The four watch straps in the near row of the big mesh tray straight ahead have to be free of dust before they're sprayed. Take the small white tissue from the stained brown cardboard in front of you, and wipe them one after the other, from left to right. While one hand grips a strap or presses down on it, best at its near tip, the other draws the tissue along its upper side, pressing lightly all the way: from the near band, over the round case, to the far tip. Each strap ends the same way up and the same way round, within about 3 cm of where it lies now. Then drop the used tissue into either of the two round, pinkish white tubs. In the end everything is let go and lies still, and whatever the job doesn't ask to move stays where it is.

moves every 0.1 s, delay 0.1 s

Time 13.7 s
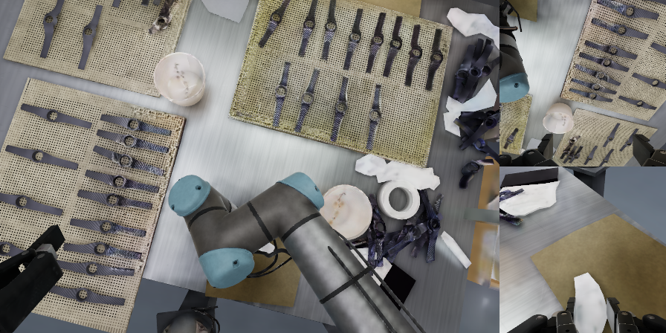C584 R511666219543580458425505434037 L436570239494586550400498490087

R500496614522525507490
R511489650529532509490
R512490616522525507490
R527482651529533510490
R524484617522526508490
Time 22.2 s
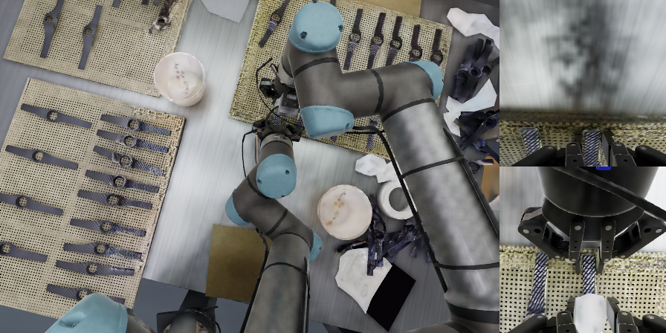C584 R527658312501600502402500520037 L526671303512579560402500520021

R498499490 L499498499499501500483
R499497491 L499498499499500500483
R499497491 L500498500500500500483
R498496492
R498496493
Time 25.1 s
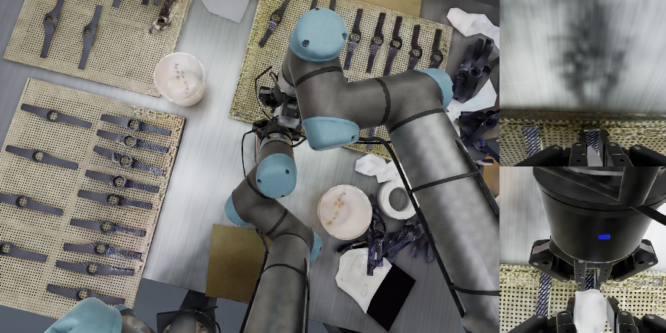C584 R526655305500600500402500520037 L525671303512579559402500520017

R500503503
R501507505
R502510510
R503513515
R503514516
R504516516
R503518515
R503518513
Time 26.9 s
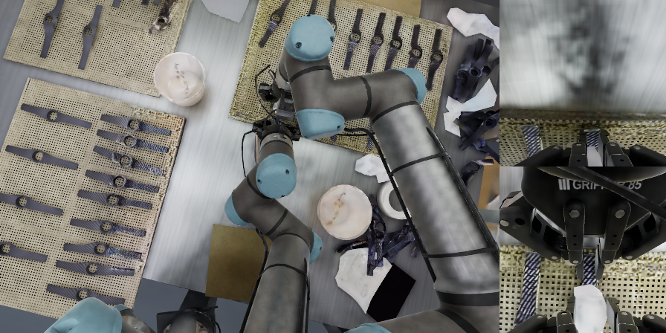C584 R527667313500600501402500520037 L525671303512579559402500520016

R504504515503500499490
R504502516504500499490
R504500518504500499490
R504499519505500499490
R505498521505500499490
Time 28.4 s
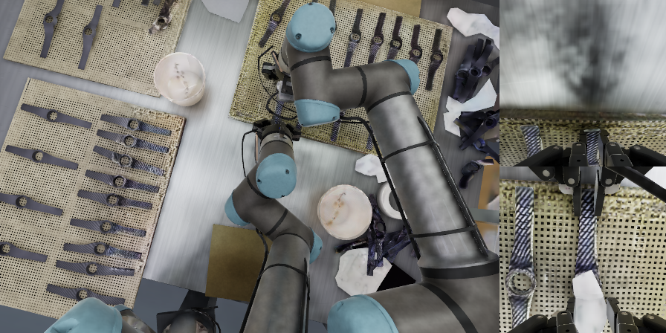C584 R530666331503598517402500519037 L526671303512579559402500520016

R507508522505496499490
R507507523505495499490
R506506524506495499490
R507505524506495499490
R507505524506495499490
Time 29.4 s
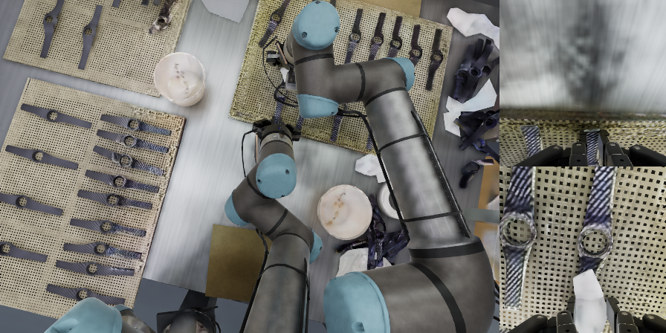C584 R533667344502596529400499510037 L525671303512579559402500520016

R506504520504496499490
R506504521504496499490
R506501520503497499490 L500499500
R505499518 L500497500
R504494512 L500497500
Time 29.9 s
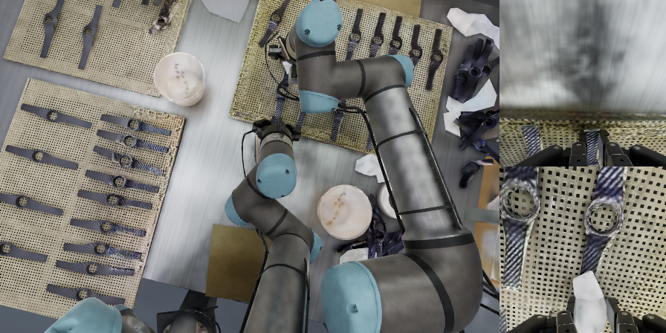C584 R535667350502594534400500506037 L525671303512579559402500520016

R503491507 L500496500
R503488502499501500490 L500496500500500500520
R503486499 L500497500500500500520
R503486496498502500490 L501495500500500500520
R504484494498503501490 L502492500500501500520
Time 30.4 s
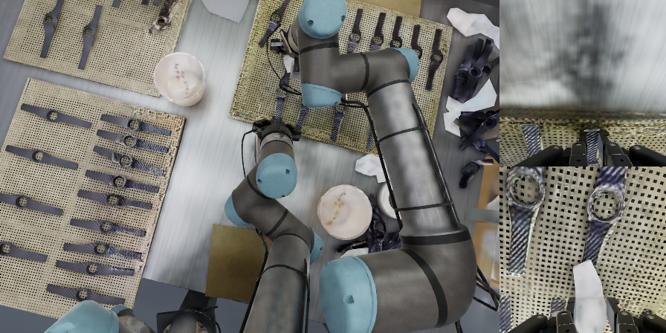C584 R535665352502594534400500505037 L525670303512580559402500520017

R504481492498503501490 L504490500500501500517
R504482489497504501490 L506488499
R505484486496505501490 L509489499
R505485484496505501490 L512489498500502500500
R506486482495506501490 L514491498
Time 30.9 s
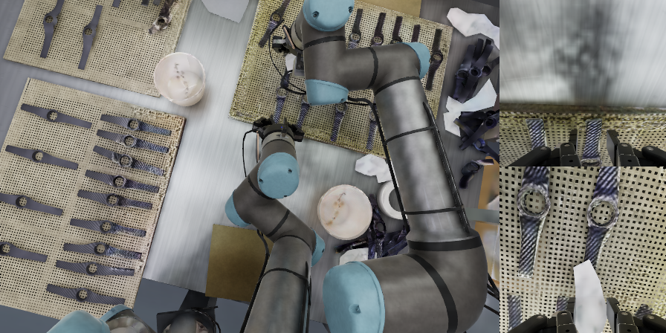C584 R536660349502595531400499509037 L526668302513580559402500521036

R506487480495506501490 L515492497500503500500
R505490483496505500490 L513494498
R505491482495505500490 L514495497
R505492481495506500490 L515496497500503500500
R505493483496505500490 L514496497
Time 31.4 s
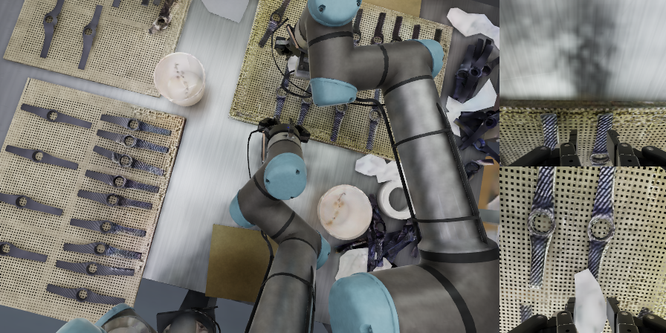C584 R537656344503596527401499514037 L530666301514580558403500523036

R505493482495506501490 L515497497
R505494481495506501490 L515497497501503500500
R505494481495506501490 L515498497501503500500
R505495484496505501490 L513498498
R504496485496505501490 L512498499
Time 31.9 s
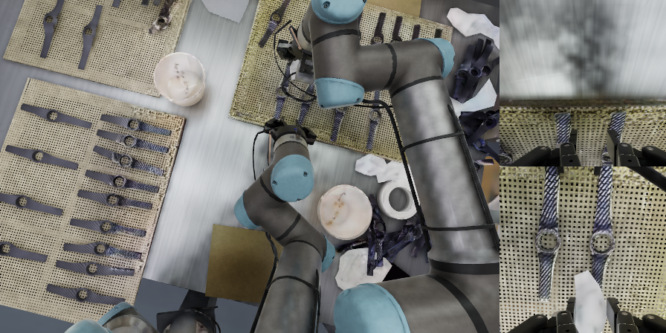C584 R538654339504598522402499520037 L534665300515580558403500526036

R504496486497504500490 L511499499500502500500
R504497486497504500490 L511500499
R504497487497504500490 L510501498500502500500
R504497487497504500490 L510501498
R504498489497504500490 L509501498500502500500
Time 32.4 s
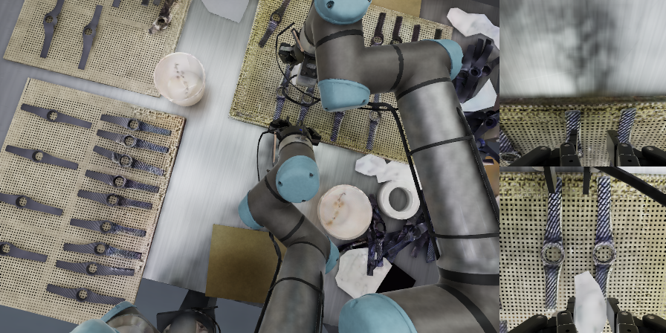C584 R539653334504598518403499524037 L537665300516580558404500527036

R503498491498503500490 L507501499
R503499492498502500490 L506501499
R503499493498502501490 L506501499500502500500
R503499493 L506500499
R503499493498502501490 L506500499
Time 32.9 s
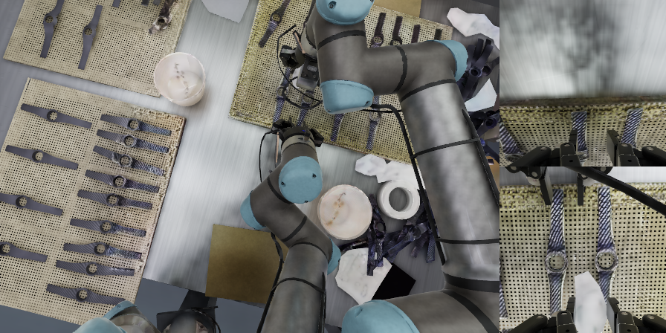C584 R540652331504599516404500527037 L539665299517580558404500529036

R503499494 L506500499
R503499494498502500490 L505501499
R503499495 L504501499
R502499495 L504501500500501500500
R502499495499502500490 L504501500
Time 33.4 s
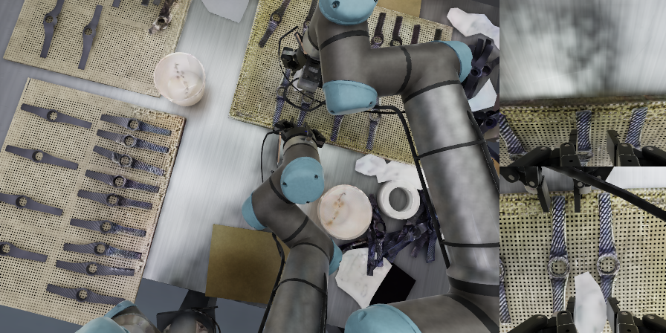C584 R540652330504599514404499529037 L540665299518580558405500530036

R502499496 L504501500
R502499496 L504501500
R502499496499502500490 L504501499
R502499496 L504501499500501500500
R502499496 L503501499
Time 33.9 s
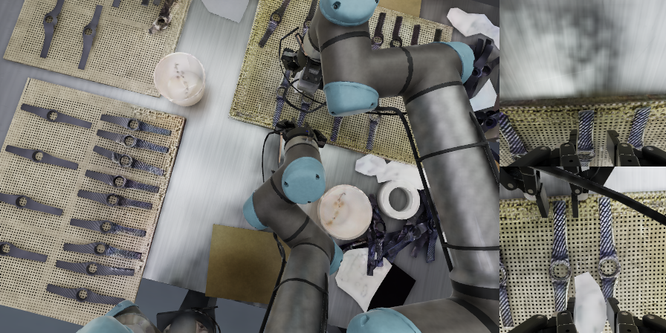C584 R540652328504599513405500530037 L541665299518580558405500530036

R502500496498501500490 L503500500
R503500496 L503500500
R503500496498501500490 L503500500
R502499497 L502500500
R502499499
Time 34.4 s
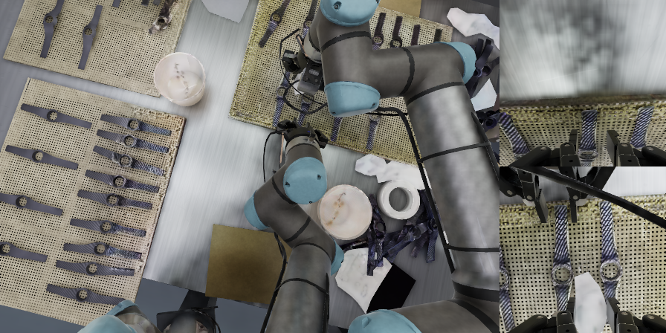C584 R541652327504599512405500531037 L542665299519580558405500531036

R501498499
hold
hold
hold
hold
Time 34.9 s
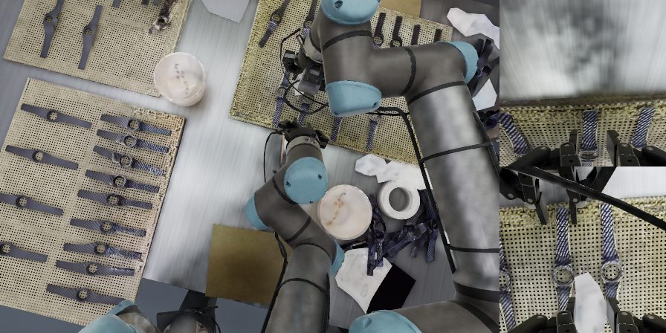C584 R541651326504599511405500532037 L543665299519580557405500531036

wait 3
R504503497503500499490 L500504499
R509505494505500499490 L499507499
R513508490507500498490 L499510498
R516510487508500497490 L499513498
R514508488507500497490 L499512498
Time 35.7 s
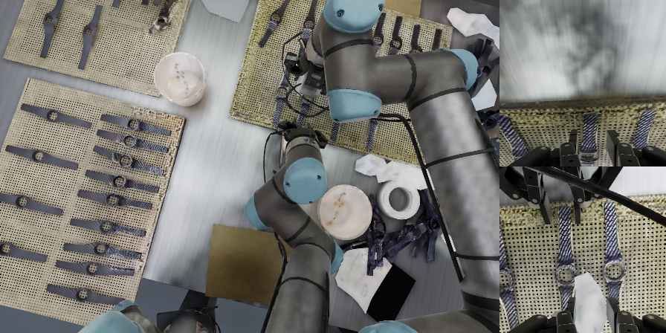C584 R543652326505599515405500532037 L542666299519580557405500531036

R514509486506500498490 L499511498
R513509485505500498490 L500509499
R513509483504500498490 L500509499
R511508485503500499490 L500507499
R508508483501500500490 L500506500
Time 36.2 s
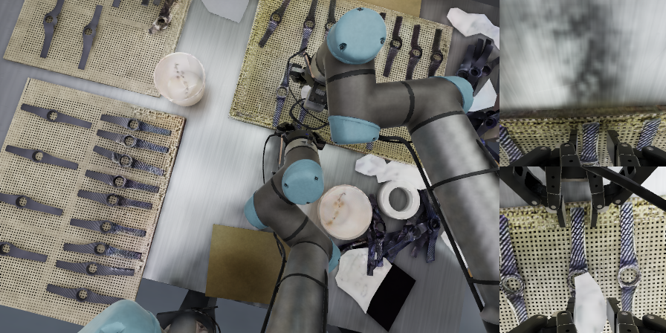C584 R547654322507598521405500532037 L542669298519580557405500531036

R506509482498500501490 L500506500
R503509481497500501490 L500505500
R500510479493500502490 L500505500
R497510478490500503490 L500504500
R496509479489500503490 L500503500
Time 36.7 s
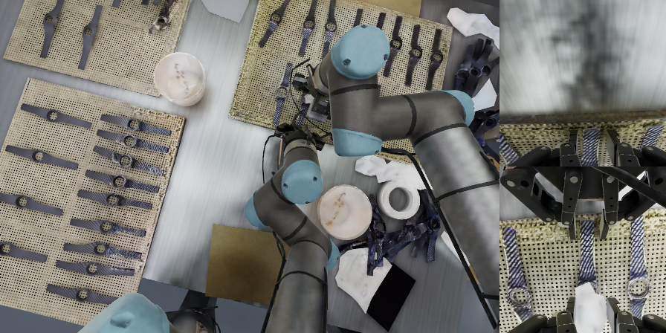C584 R548656316506598519405500532037 L542671298519580557405500531036

R495508479487500504490 L500502500
R494507481486500504490
R494508482486500504490 L499501500
R494507482489500504490 L499500499500501500464
R495505483492500503490 L499500499500501500464
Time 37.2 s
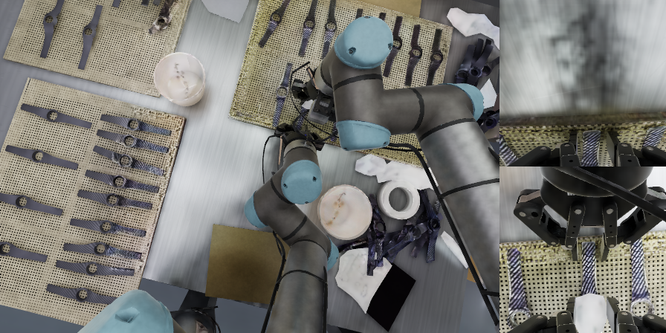C584 R547658310502600507405500532037 L542672298519580558405500531036

R495504484494500502490 L499500499500501500464
R496503486496500501490
R497501489 L499501500500500500475
R497499490 L499499499499500500484
R496498491 L499499500499500500484
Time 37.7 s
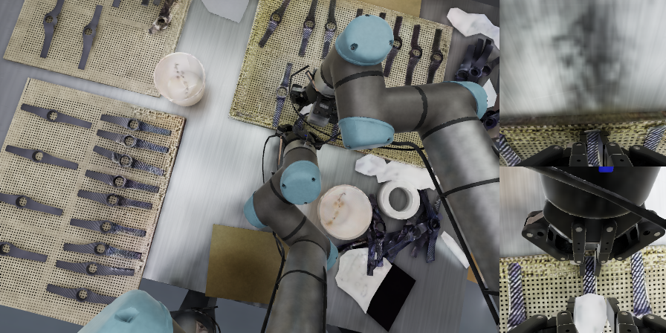C584 R546658306500600501405500532037 L543671298519579558405500532016

R496498491 L499499500499500500484
R497498491
R497498492
R497498493
R497498493
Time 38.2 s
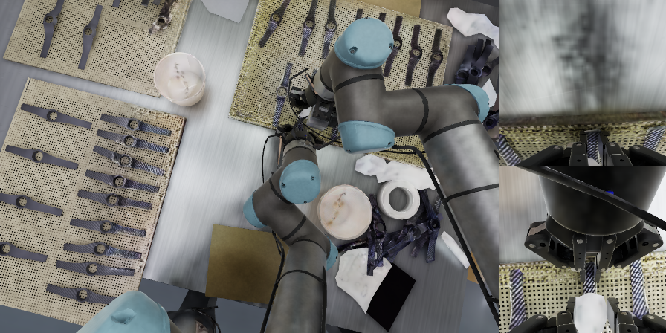C584 R545657304500600500405500532037 L542671298520580557405500532016

R498498495
R498498495
R498498496
R498498496
R498498496
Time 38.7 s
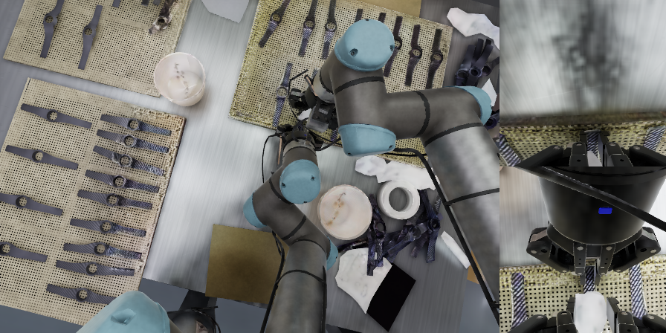C584 R544656303500600500405500532037 L542671298520580557405500532016

R498498496
R498499496
R498499496
R498499496 L499498500
R499498496
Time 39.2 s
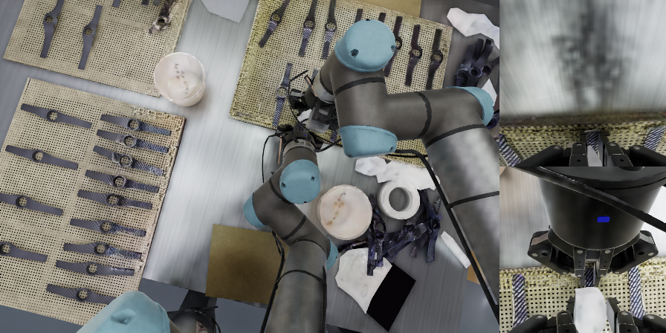C584 R544655302500600500405500532037 L542671298520580557405500532016

R499498496
R499498496
R499499496
R498500497
R499500497
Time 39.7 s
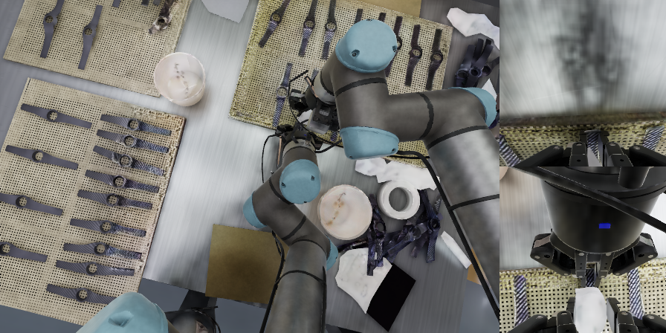C584 R544655301500600500405500532037 L542671298519580557405500532016

R499501498
R499501498
R499501498
hold
hold
hold
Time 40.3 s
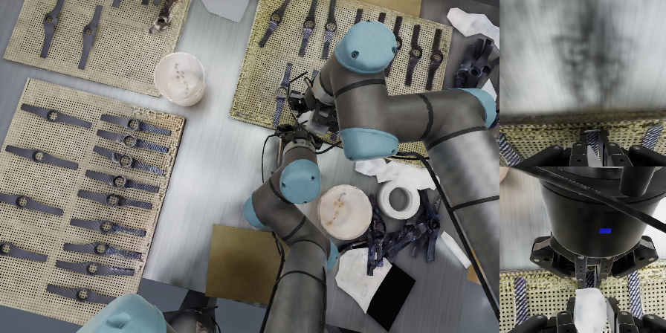C584 R544655301500600500405500532037 L542671298519580557405500532016

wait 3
R501504503
R501507505
R503510510
R504513514
R506513516
R506516516
R506518515
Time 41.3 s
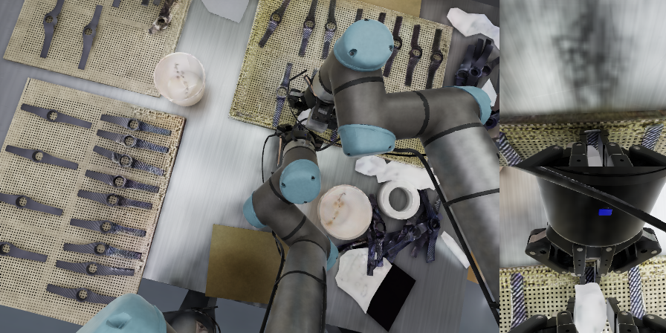C584 R544657303500600500405500532037 L542671298519580557405500532016

R505517512
R504520510
R503522509
R502520507
R502521506
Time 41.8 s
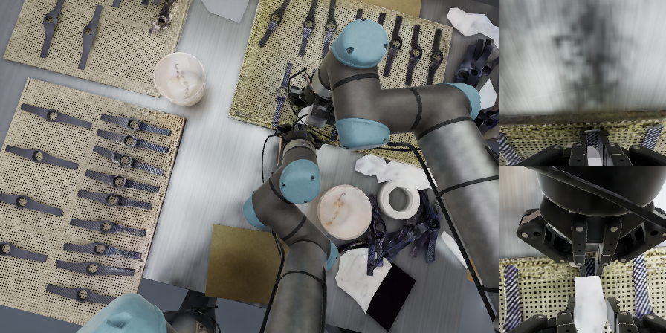C584 R545662307500600500405500532037 L542671298519580557405500532016

R502522505
R503520506
R503518506
R504514508501500500490
R504509511
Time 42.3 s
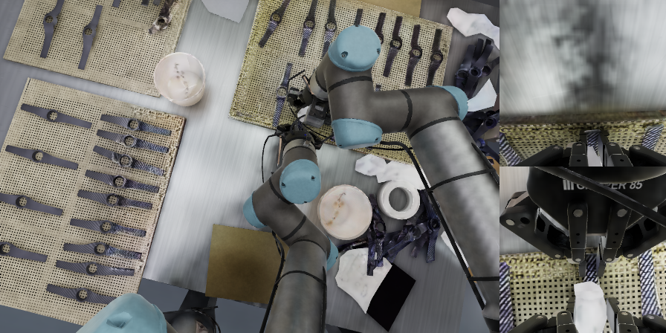C584 R546667308500600500405500532037 L542671298519580557405500532016

R505505513502500499490
R505503515503500499490
R506501517503500499490
R507500518503500499490
R508499519503500499490
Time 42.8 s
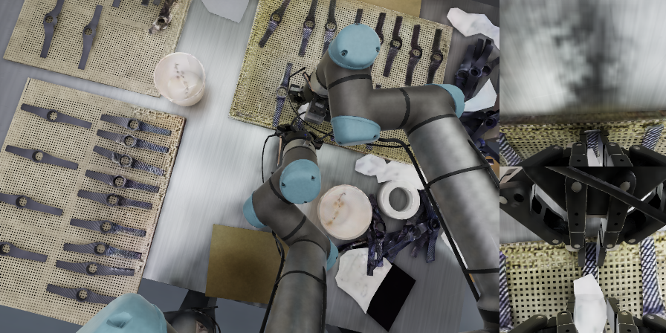C584 R547668312501600503405500532037 L542671298519580557405500532016

R508499520503500499490
R509499522504500498490
R509501523504500498490
R509502524504500498490
R510503525504500498490
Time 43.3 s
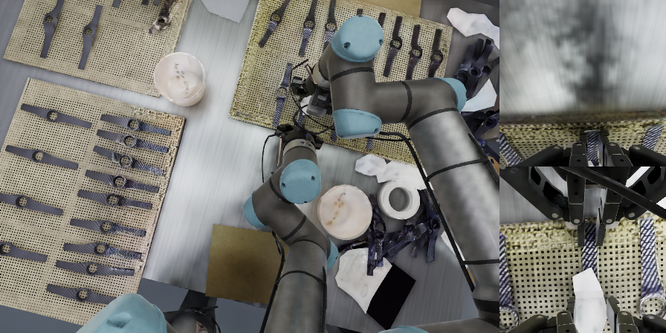C584 R549667317502600506405500532037 L542671298519580557405500532016

R510503525504500498490
R510503525504500498490
R510504524504500498490
R509505523504500499490
R509506522504500499490
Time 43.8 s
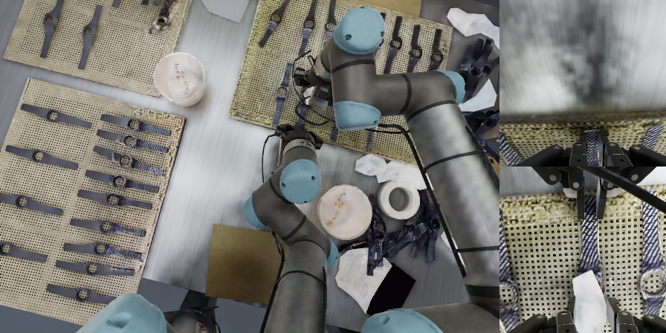C584 R551666325504599511405500532037 L542671298519580557405500532016

R509506521504500499490
R509506522504500498490
R509506522504500498490
R509506523504500498490
R509505524504500498490
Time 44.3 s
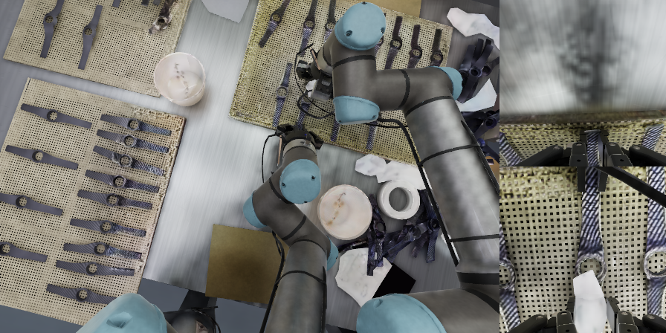C584 R553667331505599515405500532038 L542671298519580557405500532016

R509505524504500499490
R509505524504500499490
R510505524504500499490
R510504524504500498490
R508504519503500498490
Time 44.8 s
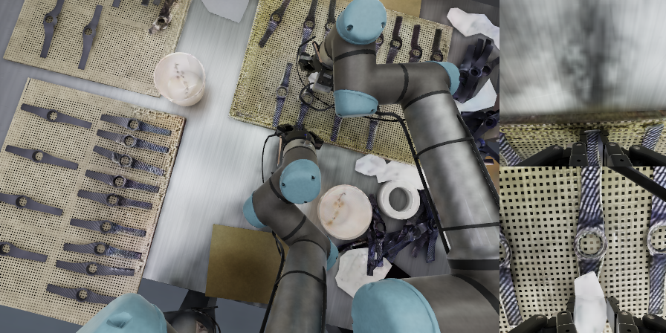C584 R555668338506598519405500532038 L542671298519580557405500532016

R508504520503500498490
R508504520503500499490
R509504521
R509502520 L500499500
R508500517 L500497500
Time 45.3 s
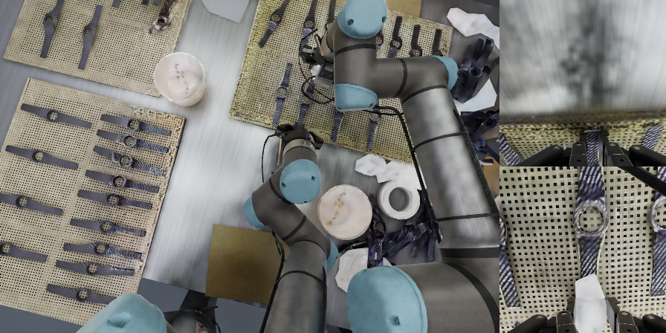C584 R558668344507597523405500532038 L542671298519580557405500532016

R506495512 L500497500
R504491507 L500496500
R503487502 L501496501501500500520
R503486499 L501497501501500500520
R503485495 L502495500501500500520
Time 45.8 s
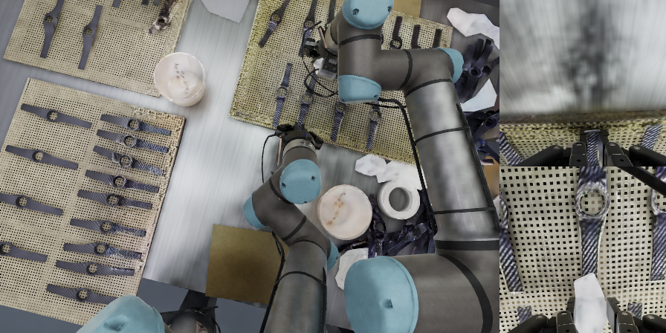C584 R559666347507597523405500532038 L542671298519580557405500532016

R504482494499499500490 L503492500500500500520
R504482490 L507489499500499500517
R505483488498498500490 L509489498
R505484485 L514489498
R505485483498498500490 L518490497
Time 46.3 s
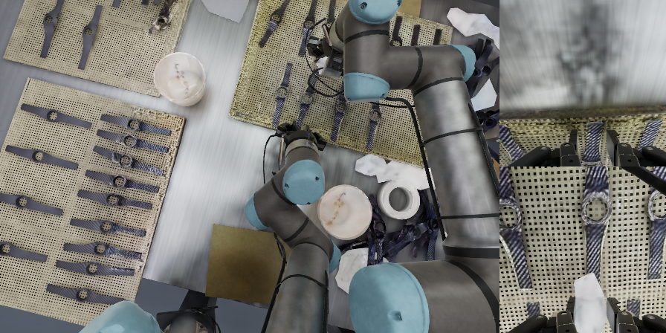C584 R560661345507597522405500531038 L543669298519580557405500531036

R505488486 L515492498
R505489485498498501490 L517493497
R505490485498498501490 L519494497
R505492486 L518495497
R505492484498498501490 L520496497500499500500
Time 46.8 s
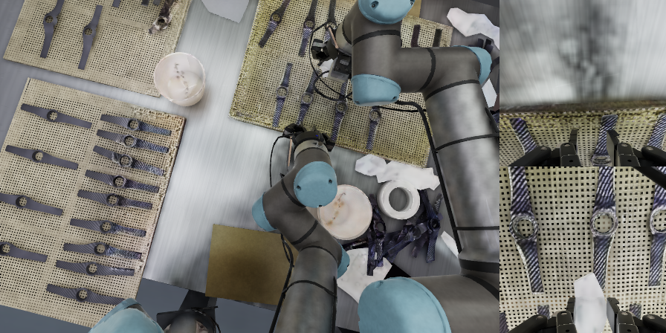C584 R561657340506598520404500529038 L548667297518580557405500531036

R505492483498498500490 L521496496
R505492482498498500490 L521497496
R506493481498498500490 L522498496500498500500
R506493480497498501490 L523499496
R506494480497498501490 L523500496
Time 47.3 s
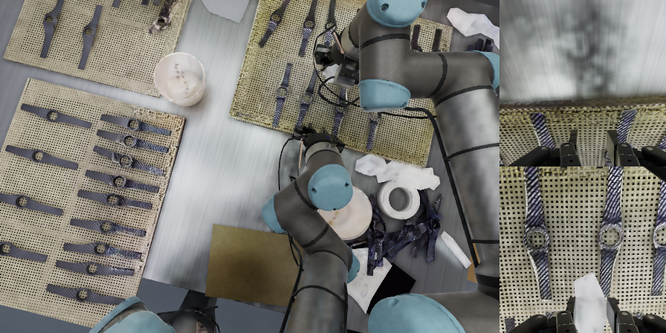C584 R562655335505598518404500527038 L554665295518580557405500530036

R505495483498498501490 L520500496
R505495484498498501490 L518500496
R505496485 L517500497
R505496486498498500490 L516501497
R504497486 L515501497500499500500
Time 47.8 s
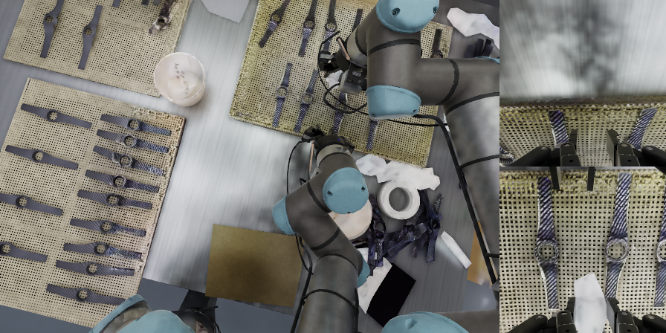C584 R564653330504599516403500525037 L560665294517580558404500529036

R504497487 L514501497
R504498488498498500490 L513501497
R503498491 L510501498
R503498492 L509501499
R503498492 L508501499
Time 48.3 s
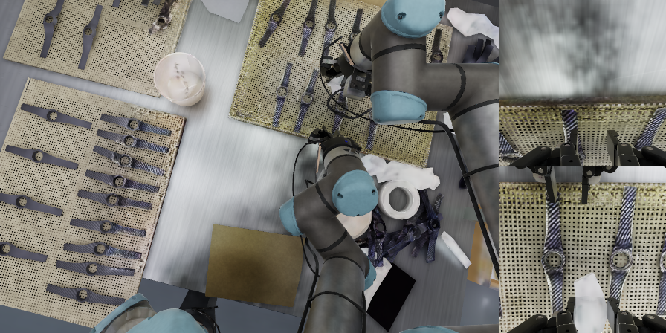C584 R564653326504599514403500524037 L563665293517580558404500528036

R503499493 L508501499
R503499493 L508501499
R503499494499499501490 L507501499500499500500
R502499494 L507501499
R502499495 L506501499
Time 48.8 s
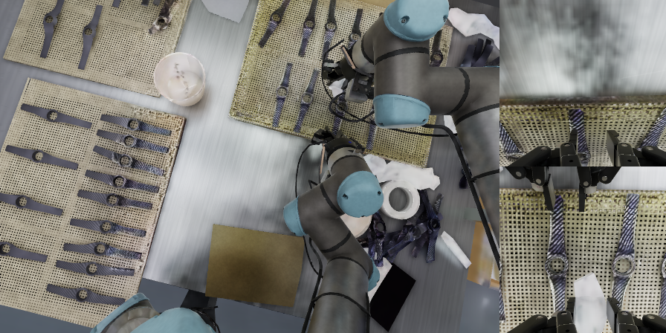C584 R565652324504599513403500523037 L566665293517580558404500528036

R502499495 L506501499
R502499495 L505501499
R502499495 L505501499
R502499496 L505501499
R502499496 L504501499
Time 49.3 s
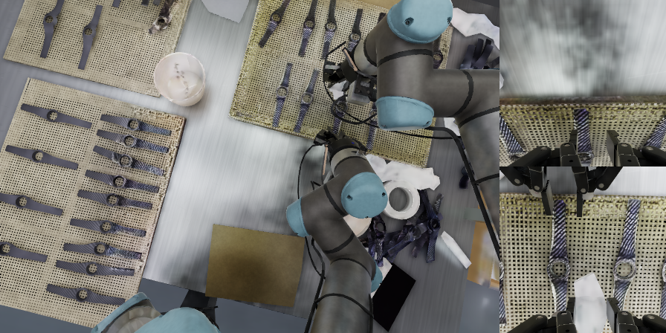C584 R565652322503599513403500522037 L567665293517580558404500528036

R502499496 L504501500
R502499497499499500490 L504501500
R502499497 L504501500
R502499497 L505501499
R502499496 L505501499
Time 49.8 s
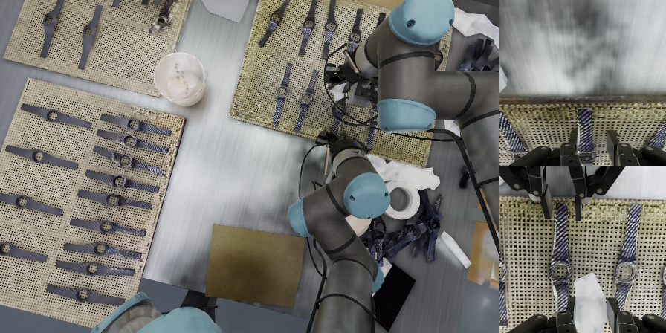C584 R566652321503599512402500522037 L568665292517580558404500528036

R502499497 L504501499
R502500497 L503501500
R501500498 L502501500
L502501500
hold
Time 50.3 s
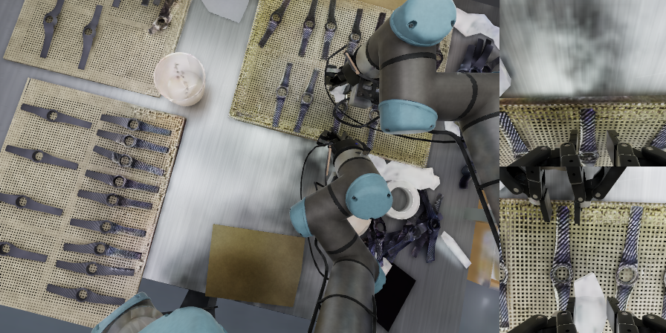C584 R566652320503599512402500522037 L569665292517580558404500528036

hold
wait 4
R505502498502500500490 L500503499
R510504495504500499490 L500507498
R514506492506500499490 L500510497
R517508490508500498490 L500512496500499500500
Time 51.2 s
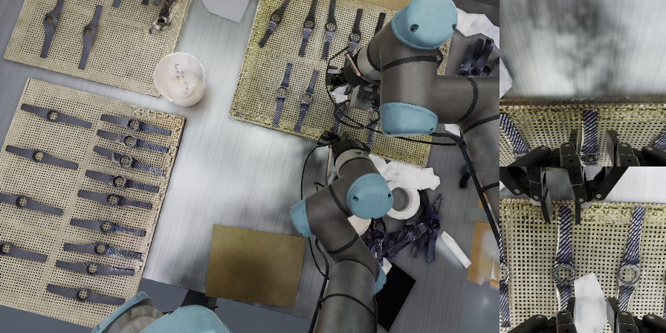C584 R567652319503599513402500522037 L570666292516580558404500528036

R517508490508500498490 L500512495
R516508488507500498490 L500511496
R516508486506500499490 L500510497
R515508485505500499490 L500509499
R513507487504500499490 L499507499
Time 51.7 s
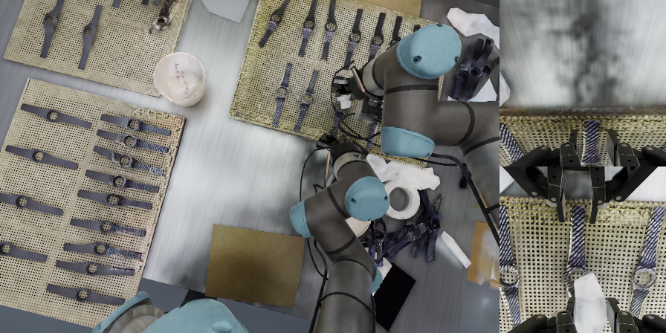C584 R572654316504598520402500522037 L570669291516580558404500527036

R509507485501500500490 L499506500
R506508483498500500490 L499506500
R504508482496500501490 L499505500
R501508480492500501490 L499505500
R498509478489500502490 L499504500
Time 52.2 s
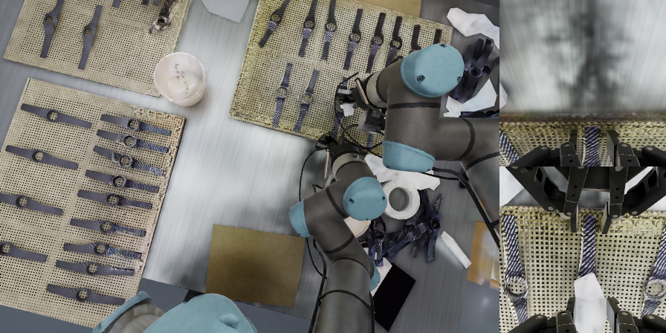C584 R574657311505598521402500522037 L570671291516580558404500527036

R496508480489500502490 L499503500
R495506480487500503490 L499503500
R495506481487500503490 L499502500
R495507481487500503490
R496507485489500502490
